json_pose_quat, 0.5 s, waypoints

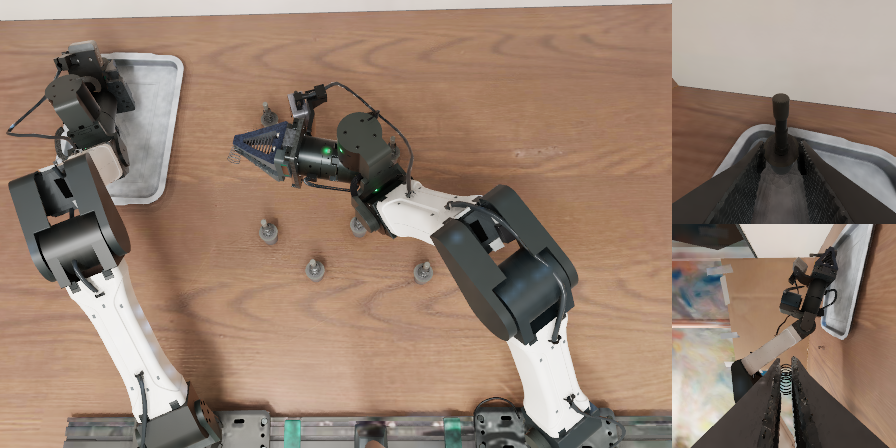R 395 177 179, 21 98 1, 1 1 -100, 14. L 622 466 47, 94 18 -30, 18 -98 0, 26. Camera 24 24 895, 33 3 -94, -1 -100 -3
{"right": {"position": [0.395, 0.177, 0.179], "rotation": [0.706, -0.701, 0.071, -0.076], "gripper": 0.014}, "left": {"position": [0.622, 0.466, 0.047], "rotation": [0.056, -0.803, -0.073, -0.589], "gripper": 0.026}}

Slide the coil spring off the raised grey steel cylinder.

{"right": {"position": [0.396, 0.177, 0.178], "rotation": [0.705, -0.701, 0.072, -0.075], "gripper": 0.008}, "left": {"position": [0.622, 0.465, 0.032], "rotation": [0.056, -0.803, -0.072, -0.589], "gripper": 0.015}}
